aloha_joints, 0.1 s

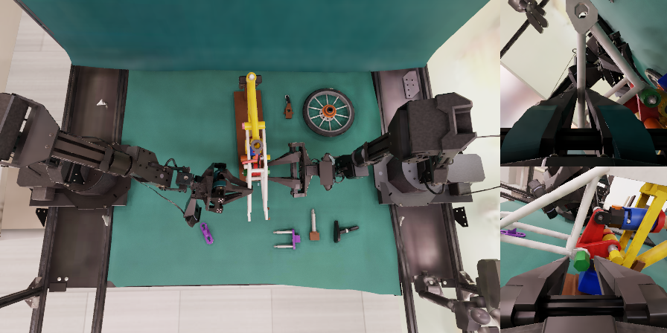R joints -4 29 58 -7 -88 -18, -4 -41 93, -7 100 1, 94 7 32, 29. L joints -9 7 52 -2 -49 135, -64 19 149, -12 -98 -18, 70 4 -71, 7. Camera -150 25 793, 22 -2 -97, 0 -100 2
[-0.159, 0.128, 0.915, -0.035, -0.861, 2.352, 0.11, -0.074, 0.510, 1.004, -0.130, -1.533, -0.312, 0.47]

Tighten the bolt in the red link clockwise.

[-0.159, 0.128, 0.915, -0.035, -0.860, 2.352, 0.00, -0.077, 0.511, 1.023, -0.132, -1.553, -0.320, 0.47]
